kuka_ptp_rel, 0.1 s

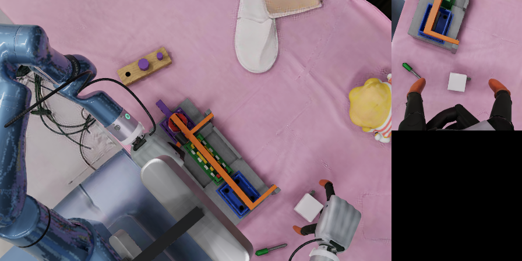R joints 41 -69 14 -101 -51 43 -15, 423 -167 138, -2 31 -95, 95 30 8, 104, tips 30 70 137, 23 165 137, 4 69 73, -14 77 67, -33 79 67. L joints -53 -74 12 -88 128 54 17, 245 130 91, 17 -3 -98, -10 -100 1, 53, tips -17 86 127, -3 132 151, 7 71 81, 25 77 72, 45 80 77. Camera 223 -9 1374, 10 11 -99, 74 -67 0

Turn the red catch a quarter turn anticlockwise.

R: GRIP(103.4)
L: PTP_REL {A1 0.05, A2 0.03, A3 -0.05, A4 -0.14, A5 -0.05, A6 -0.14, A7 0.11}
L: GRIP(50.3)
